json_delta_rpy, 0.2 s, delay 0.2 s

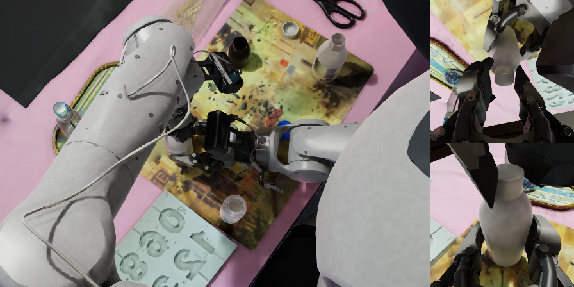R 386 -1 54, 87 48 -11, 49 -87 0, 54. L 381 -7 123, -1 -1 -100, -90 44 1, 25. Camera 146 215 988, 18 -26 -95, -82 -57 0

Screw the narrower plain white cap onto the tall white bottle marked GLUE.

{"right": {"grip": 0.64}, "left": {"grip": 0.42}}
